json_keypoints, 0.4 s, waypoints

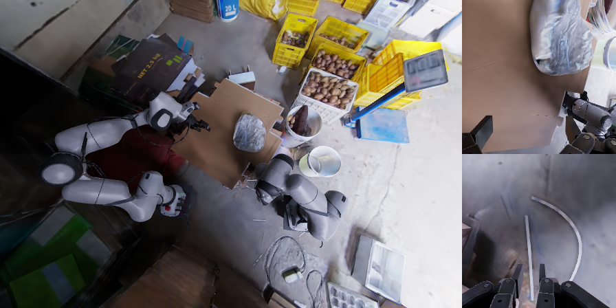R 180 -222 126, 7 -7 -100, -99 -10 -6, 24. L 429 232 614, -8 -54 -84, -13 -83 54, 88. Camera 63 -2 1476, 25 6 -97, 10 -99 -3
{"right": {"points": [172.7, -213.7, 245.7, 202.1, -220.2, 127.5, 158.8, -224.4, 125.0]}, "left": {"points": [439.4, 296.8, 714.5, 422.5, 187.3, 643.3, 436.3, 277.3, 584.3]}}

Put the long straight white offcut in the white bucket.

{"right": {"points": [196.9, -185.9, 203.6, 222.7, -192.7, 84.6, 179.7, -200.0, 83.7]}, "left": {"points": [440.2, 297.9, 714.1, 423.2, 188.0, 643.7, 436.5, 277.5, 584.1]}}
